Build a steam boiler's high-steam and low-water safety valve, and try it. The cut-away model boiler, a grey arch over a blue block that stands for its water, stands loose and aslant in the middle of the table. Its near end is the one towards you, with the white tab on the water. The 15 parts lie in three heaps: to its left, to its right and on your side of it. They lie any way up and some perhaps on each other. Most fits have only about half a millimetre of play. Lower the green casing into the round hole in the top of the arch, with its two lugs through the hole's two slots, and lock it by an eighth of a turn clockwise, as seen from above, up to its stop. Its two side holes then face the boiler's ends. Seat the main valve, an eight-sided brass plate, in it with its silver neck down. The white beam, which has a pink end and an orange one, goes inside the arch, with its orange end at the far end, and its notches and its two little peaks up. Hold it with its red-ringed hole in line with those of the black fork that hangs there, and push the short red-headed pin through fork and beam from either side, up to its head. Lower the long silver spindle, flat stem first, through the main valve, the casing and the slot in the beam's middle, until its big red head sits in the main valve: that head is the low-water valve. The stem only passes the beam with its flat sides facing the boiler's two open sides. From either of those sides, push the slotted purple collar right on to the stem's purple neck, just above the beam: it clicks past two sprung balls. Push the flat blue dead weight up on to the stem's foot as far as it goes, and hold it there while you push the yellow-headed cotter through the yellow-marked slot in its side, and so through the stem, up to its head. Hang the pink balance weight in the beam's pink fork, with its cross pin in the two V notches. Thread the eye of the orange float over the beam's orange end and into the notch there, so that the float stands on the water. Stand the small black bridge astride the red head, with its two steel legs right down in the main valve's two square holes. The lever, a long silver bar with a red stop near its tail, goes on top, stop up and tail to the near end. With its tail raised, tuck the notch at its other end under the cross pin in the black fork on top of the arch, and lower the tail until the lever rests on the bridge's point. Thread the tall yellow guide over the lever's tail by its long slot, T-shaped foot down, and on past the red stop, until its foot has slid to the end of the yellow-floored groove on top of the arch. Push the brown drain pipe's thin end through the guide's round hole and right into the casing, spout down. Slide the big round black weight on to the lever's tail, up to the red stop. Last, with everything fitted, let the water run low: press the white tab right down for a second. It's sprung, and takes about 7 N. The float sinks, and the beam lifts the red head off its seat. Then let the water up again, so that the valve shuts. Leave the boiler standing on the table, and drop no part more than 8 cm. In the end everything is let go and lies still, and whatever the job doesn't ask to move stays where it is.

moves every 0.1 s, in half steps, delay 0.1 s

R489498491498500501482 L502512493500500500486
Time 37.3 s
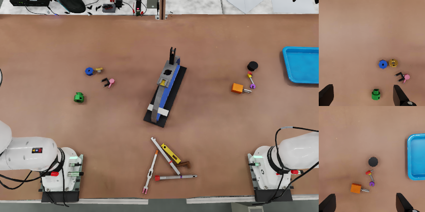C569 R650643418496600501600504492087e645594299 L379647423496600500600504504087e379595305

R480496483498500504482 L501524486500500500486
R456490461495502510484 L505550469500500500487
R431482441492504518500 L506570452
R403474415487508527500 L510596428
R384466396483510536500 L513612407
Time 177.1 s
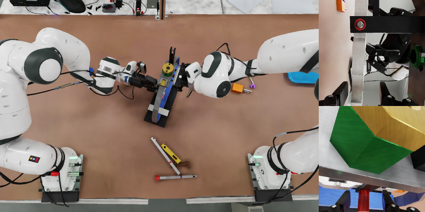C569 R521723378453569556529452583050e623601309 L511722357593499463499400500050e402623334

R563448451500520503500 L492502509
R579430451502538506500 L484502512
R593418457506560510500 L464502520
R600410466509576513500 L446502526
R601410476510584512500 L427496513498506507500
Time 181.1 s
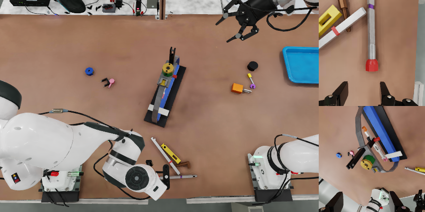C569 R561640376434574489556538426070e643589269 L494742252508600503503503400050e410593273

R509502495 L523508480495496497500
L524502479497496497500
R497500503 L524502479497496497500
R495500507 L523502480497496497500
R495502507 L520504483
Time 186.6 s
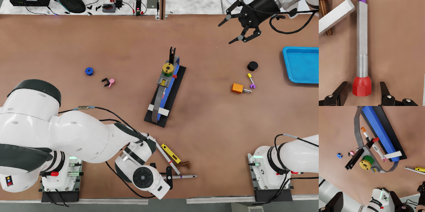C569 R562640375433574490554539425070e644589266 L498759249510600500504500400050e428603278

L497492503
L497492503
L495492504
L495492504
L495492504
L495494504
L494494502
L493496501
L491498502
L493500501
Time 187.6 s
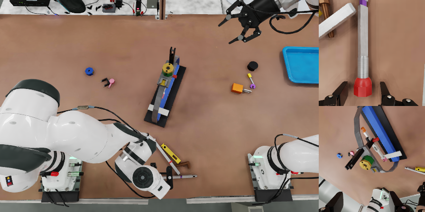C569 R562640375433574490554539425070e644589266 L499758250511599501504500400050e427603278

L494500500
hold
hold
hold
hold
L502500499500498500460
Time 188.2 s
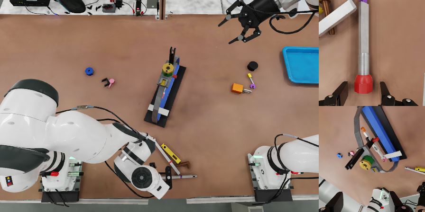C569 R562640375433574490554539425070e644589266 L498758250510599501504500400050e427602278

L502500499500498500460
L502500499500500500460
L502500499500500500466
L502500499500500500473
L502500499500500500473
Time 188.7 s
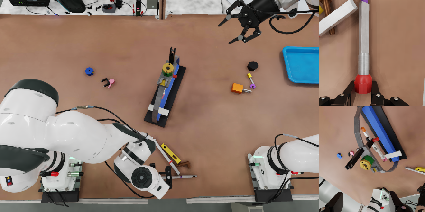C569 R562640375433574490554539425070e644589266 L498758250510599501505500400026e427602277

L502500499500500500473
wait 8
L502486496
L502472490
L502442487500494500490
L501418492498488501490
L499392517498476501490
L496378541497466500490
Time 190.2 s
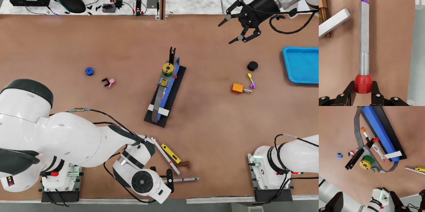C569 R562640375433574490554539425070e644589266 L500751245511599500509499400026e422599276

L490366564496454498490
L486360578493446495490
L487354586492436494490
L486350588489430491490
L490350583485426489490
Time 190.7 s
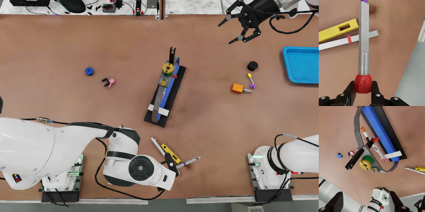C569 R562640375433574490554539425070e644589266 L502726254513599497543491410026e400590267

L493352580481422487490
L494356579477420486490
L497360576473416484490
L499364572469416482490
L502366570466416479490
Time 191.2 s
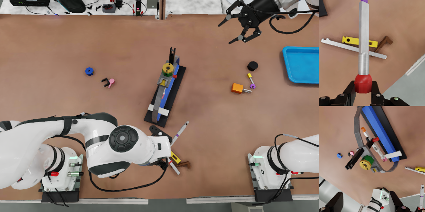C569 R562640375433574490554539425070e644589266 L502699267524597494580477445026e378589254

L504366566463418476490
L506366566462420475490
L506368566460422471490
L508368567458424470490
L508370570458426467490
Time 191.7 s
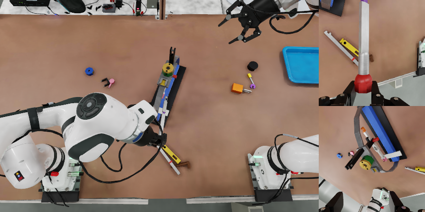C569 R562640375433574490554539425070e644589266 L503675280543590492590457499026e365592245

L509370572457428466490
L510372576457432463490
L512372582458432460490
L516372589458434457490
L517374596456436456490
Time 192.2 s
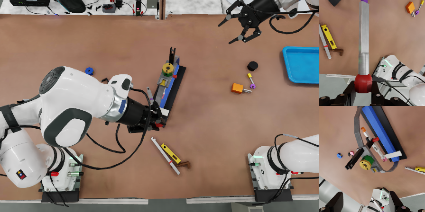C569 R562640375433574490554539425070e644589266 L505653292564576495568446550026e358596238

L519378605458438454490
L520382612458440454490
L522390624458442452490
L521396632458444452490
L523412646458446452490
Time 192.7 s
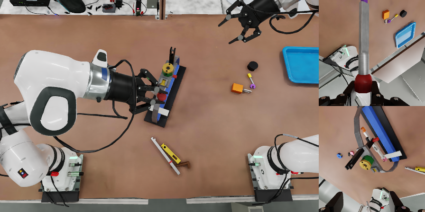C569 R562640375433574490554539425070e644589266 L507631309583555507526451583026e358597236

L529428660460448453490
L535456676460450453490
L540480687461454455490
L541504697463458458490
L543520703466460461490
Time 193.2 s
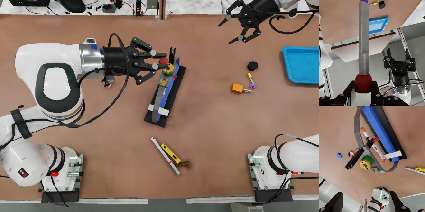C569 R562640375433574490554539425070e644589266 L509619334592530523485474595026e364593244

L543528703471462464490
L539530704475464468490
L529546665482472476490
L523558625487480482490
L517556581494486490490
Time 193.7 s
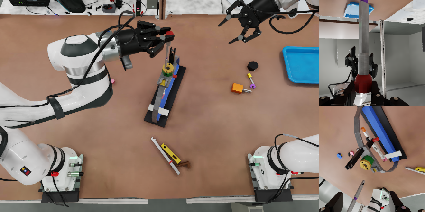C569 R562640375433574490554539425070e644589266 L514624362591516537463497593026e379588259

L511546549498492494490
L507526533500494497490
L504512529502494499490
L501508528502494499490
L501508528503494497490
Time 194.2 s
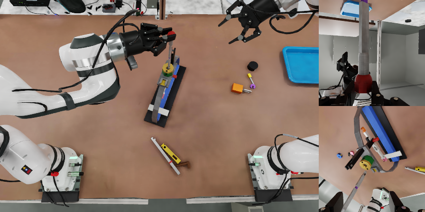C569 R562640375433574490554539425070e644589266 L516630367591514539461501592026e383587264

L501508528503494497490
L501508528503494500490
L501510526
L504508520
L506504513
